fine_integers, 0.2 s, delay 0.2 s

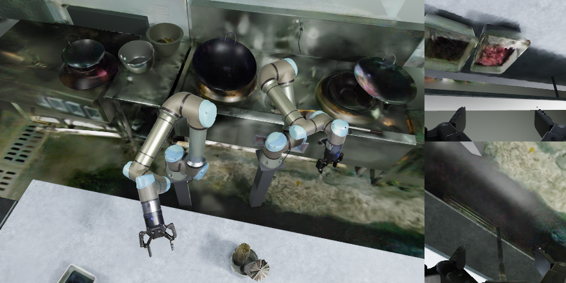R -245 -515 260, -24 -7 -97, 24 -97 1, 88. L -581 373 399, -88 -13 -46, 11 -99 7, 87. Camera -848 204 1561, 56 -8 -83, -14 -99 0
-24535,-51526,26006,30560,3786,-3829,8757,-58139,37291,39922,25876,946,-15659,8684

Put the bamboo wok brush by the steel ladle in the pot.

-10744,-57324,23743,30008,7537,-1327,8760,-58148,37301,39934,25884,946,-15647,8720
